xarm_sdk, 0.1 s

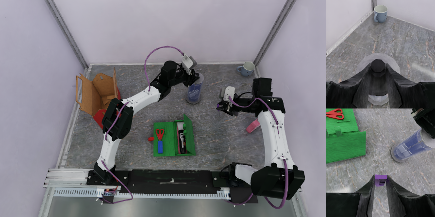R 269 -218 249, 37 79 -50, 93 -26 27, 17. L 472 -138 219, 49 -86 -13, -87 -50 0, 22. Camera -153 -5 970, 50 4 -87, 2 -100 -4
right.set_servo_cartesian([268.9, -217.6, 249.0, 151.2, -55.6, 98.7])
right.set_gripper_position(171)
left.set_servo_cartesian([471.7, -138.4, 218.8, -179.4, -82.3, -60.7])
left.set_gripper_position(221)

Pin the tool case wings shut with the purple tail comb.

right.set_servo_cartesian([240.7, -202.1, 243.0, 140.8, -44.0, 118.7])
right.set_gripper_position(0)
left.set_servo_cartesian([474.4, -139.3, 204.5, -180.3, -82.3, -59.4])
left.set_gripper_position(0)
